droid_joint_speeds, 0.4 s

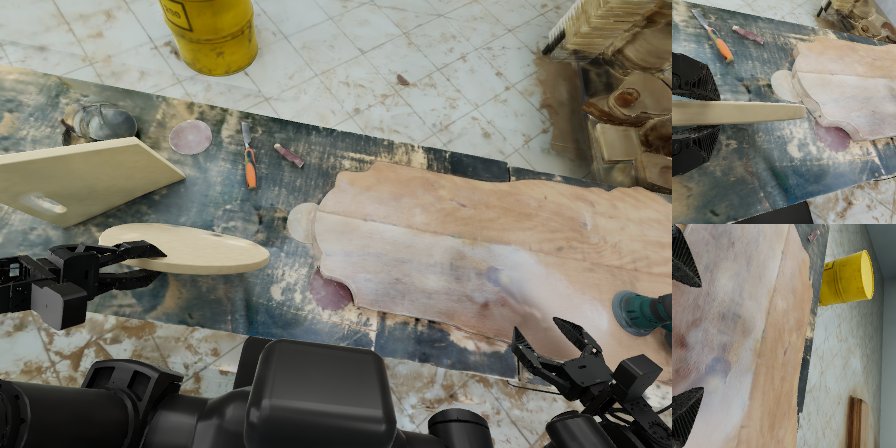R joints 22 -23 -71 -151 4 75 95, 268 -449 192, 77 30 -56, 36 -93 -1, 95. L joints 5 174 -65 -125 14 -71 29, 242 325 233, 42 -51 -76, -87 3 -50, 22. Camera 141 25 869, 36 -4 -93, 15 -98 10

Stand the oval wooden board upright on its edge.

[0.00, 0.00, 0.00, 0.00, 0.00, 0.00, 0.00, 0.00, 0.26, 0.09, 0.03, 0.29, 0.53, -0.35, -0.48, 1.00]
